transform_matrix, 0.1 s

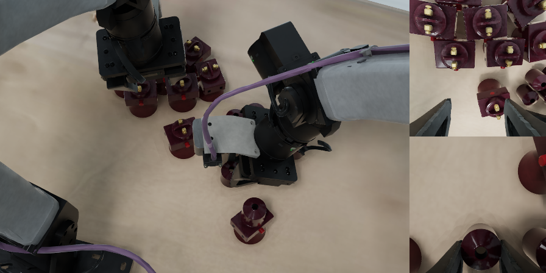R 190 34 26, -16 42 -89, 94 34 -1, 28. L 250 169 112, 11 -6 -99, 39 -92 10, 45. Camera -117 2 711, 45 12 -89, 25 -97 0
right matrix: -0.300 0.941 -0.157 0.190 0.841 0.338 0.421 0.034 0.450 -0.006 -0.893 0.026; gripper: 0.028
left matrix: 0.915 0.386 0.114 0.250 0.394 -0.917 -0.061 0.169 0.081 0.101 -0.992 0.112; gripper: 0.045

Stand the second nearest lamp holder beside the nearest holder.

right matrix: -0.333 0.938 -0.093 0.188 0.811 0.336 0.479 0.032 0.481 0.084 -0.873 0.061; gripper: 0.000
left matrix: 0.917 0.383 0.112 0.234 0.392 -0.918 -0.063 0.140 0.078 0.102 -0.992 0.108; gripper: 0.044
